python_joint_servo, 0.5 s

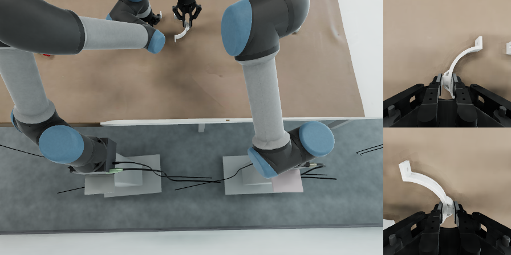R joints -159 -42 64 -96 -84 19, 601 -2 34, -29 -1 -96, 3 -100 0, 17. L joints -218 -63 111 -152 -79 -39, 592 179 38, 30 1 -96, 4 -100 0, 16. Camera -158 -6 926, 27 0 -96, -2 -100 0
right.servo_j([-2.771, -0.731, 1.116, -1.678, -1.469, 0.325])
right.gripper.move(0.017)
left.servo_j([-3.805, -1.098, 1.939, -2.648, -1.382, -0.675])
left.gripper.move(0.016)

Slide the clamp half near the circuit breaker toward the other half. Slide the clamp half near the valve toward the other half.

right.servo_j([-2.754, -0.708, 1.090, -1.671, -1.464, 0.341])
right.gripper.move(0.000)
left.servo_j([-3.825, -1.079, 1.925, -2.642, -1.376, -0.691])
left.gripper.move(0.000)
